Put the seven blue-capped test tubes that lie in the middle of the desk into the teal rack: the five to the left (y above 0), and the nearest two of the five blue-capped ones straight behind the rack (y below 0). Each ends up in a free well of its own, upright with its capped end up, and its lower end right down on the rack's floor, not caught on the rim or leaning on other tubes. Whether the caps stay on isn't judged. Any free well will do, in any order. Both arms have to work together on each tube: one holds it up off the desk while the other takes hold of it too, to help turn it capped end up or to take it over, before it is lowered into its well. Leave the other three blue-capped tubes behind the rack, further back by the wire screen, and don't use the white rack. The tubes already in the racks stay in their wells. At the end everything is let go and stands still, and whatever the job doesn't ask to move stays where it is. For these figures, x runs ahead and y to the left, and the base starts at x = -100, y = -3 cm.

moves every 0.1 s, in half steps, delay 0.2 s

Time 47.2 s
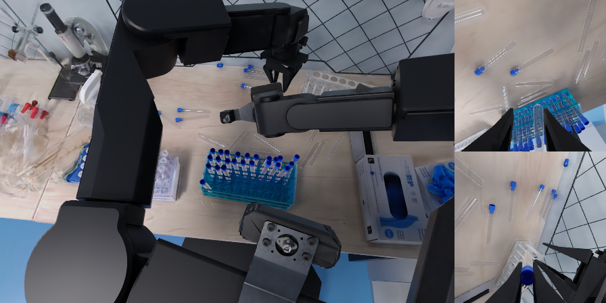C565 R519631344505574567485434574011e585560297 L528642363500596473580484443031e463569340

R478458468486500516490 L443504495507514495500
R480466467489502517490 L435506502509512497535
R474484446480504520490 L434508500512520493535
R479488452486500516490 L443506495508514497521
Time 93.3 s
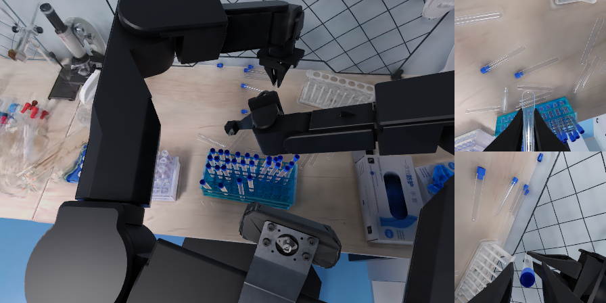C565 R520638353506546589465418545016e583572301 L529642365502597477587487453010e465568340

R498502501500500500490
R500500500500500500490
R498500501500500500490
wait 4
L500500500500500500522
L500500500500500500522
L500500500500500500519
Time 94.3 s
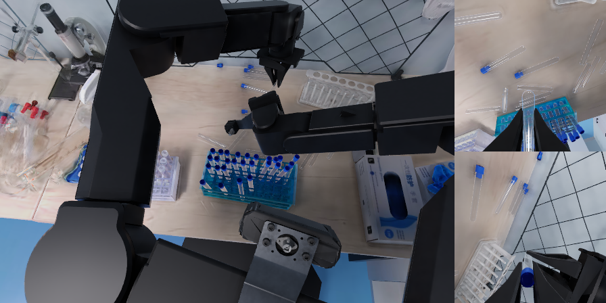C565 R521638353506546589465418545011e583572301 L529642365502597477587487453012e465568340

hold
hold
hold
hold
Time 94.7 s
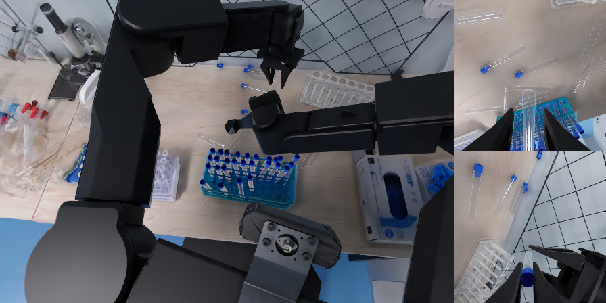C565 R521638353507545589465418545011e584572301 L529642365502597477587487453031e465568340

R495494491491500505490 L501496502
R492488484483502512490 L501494504
R482464473477504519490 L502488512502506499500e498504501
R479442459474504522490 L501482521505512496500e496500499
R472424457477502523490 L494492524510518492500
R473430455475502524490 L482504519512522491500
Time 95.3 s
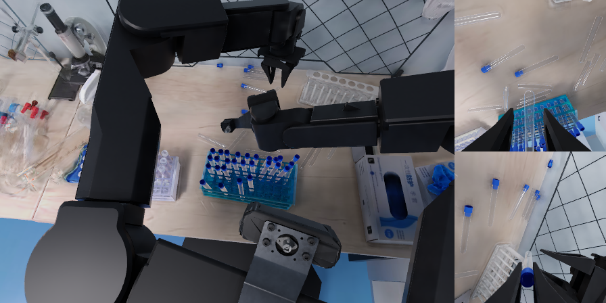C565 R518635348504562579477424561011e586570300 L530640366502597477584486448031e464569340

R480446445475504524490 L468512516512522491535
R488458436474504522490 L462518507510522492535
R497476427472502523490 L468524499509526495522
R500484423475502524490e538488476 L471526491509528495500
